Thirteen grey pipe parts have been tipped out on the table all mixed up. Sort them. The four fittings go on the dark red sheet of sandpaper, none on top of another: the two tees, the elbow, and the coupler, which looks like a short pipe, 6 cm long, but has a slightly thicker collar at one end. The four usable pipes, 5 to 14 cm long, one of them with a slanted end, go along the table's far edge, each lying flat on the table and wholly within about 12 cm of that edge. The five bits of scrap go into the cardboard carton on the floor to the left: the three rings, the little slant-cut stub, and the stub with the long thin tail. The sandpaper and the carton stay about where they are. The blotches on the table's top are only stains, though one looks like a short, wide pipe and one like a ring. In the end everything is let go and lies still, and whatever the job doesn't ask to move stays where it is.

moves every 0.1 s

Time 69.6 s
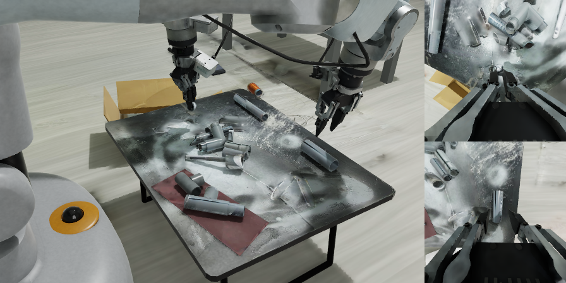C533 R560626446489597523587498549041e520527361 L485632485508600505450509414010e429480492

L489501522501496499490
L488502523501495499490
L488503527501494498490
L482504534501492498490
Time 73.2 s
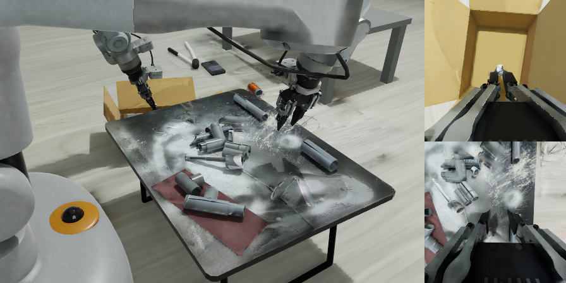C533 R538626453486593534589497545036e522528349 L449676565529593522536511407010e396526515

R475503503502501502500 L499522510500495498490
R474503503502501503500 L501522508501496497490e498528496
R471502506503502503500 L503529508500494496490e498536493
R463503506503501503500e500499493 L500537505499493497490
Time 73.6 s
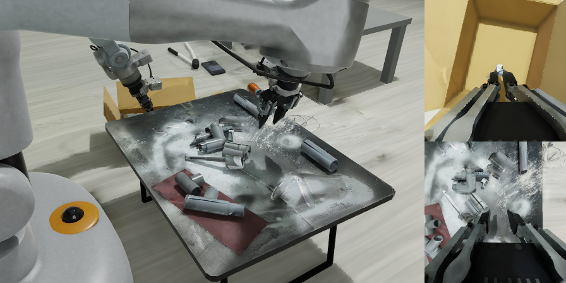C533 R527626456484591538590498543036e522530345 L449687568531592524543508410010e397540512

R473503504502500502500e501494498 L501522507500495498490
R474504501502500502500 L502520507501496498490
R472503504503502502500 L502524508500495497490
R467504504502501503500 L501527502499495497490
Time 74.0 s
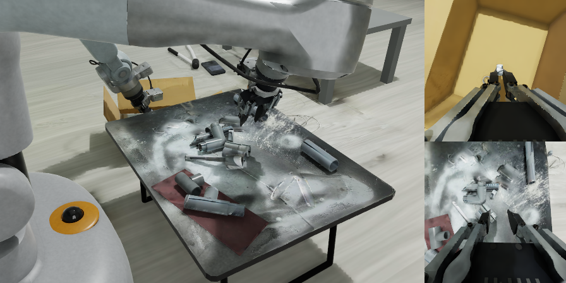C533 R517626458483589542591497542036e522530343 L450698569533591525550505413010e399552508

R474503503501500503500e501495501 L500517506501496498490
R481503501501501502500e501491502 L500509507
R485503500501500501500 L501506504
R484503500 L501505503
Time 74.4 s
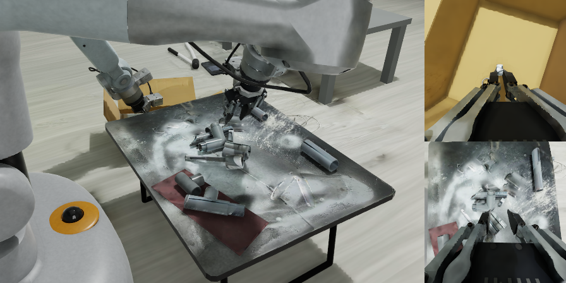C533 R509626460481588545591498542036e522529343 L450702570534590526552506415010e400560504

R488504500500501501500 L500504502
R489504499500501501500e501489503 L501503501
R489503499501501502500e502485504 L500503501500499500490
R493503498 L501503500
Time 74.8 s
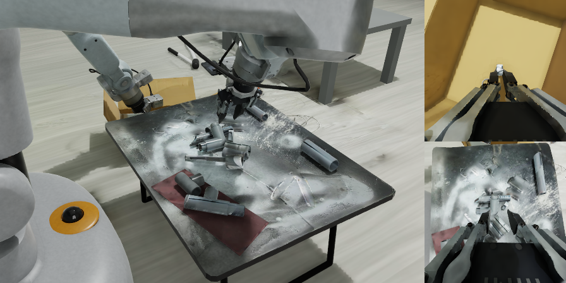C533 R506626461481586547591498541036e523527344 L450703571533590527552506415010e400562502

R492504498 L500503500
R491503499 L500503500
R494503498e501491504 L500502501
R496503497e501491504
